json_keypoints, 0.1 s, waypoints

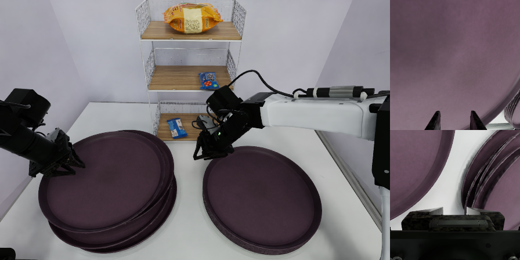R 320 -13 123, 8 54 -84, -41 78 46, 37. L 247 327 151, 23 -33 -91, 43 -81 40, 30. Camera -84 5 589, 75 0 -66, 1 -100 1
{"right": {"points": [310.7, -77.8, 223.9, 331.7, -35.8, 109.8, 308.1, 9.1, 136.4]}, "left": {"points": [219.0, 367.1, 260.5, 257.7, 307.2, 160.8, 236.2, 347.6, 140.7]}}

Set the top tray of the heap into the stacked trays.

{"right": {"points": [328.7, -25.6, 229.9, 349.7, 24.1, 118.8, 329.8, 68.9, 150.4]}, "left": {"points": [203.1, 407.7, 248.7, 229.5, 335.0, 153.6, 211.7, 375.6, 130.7]}}
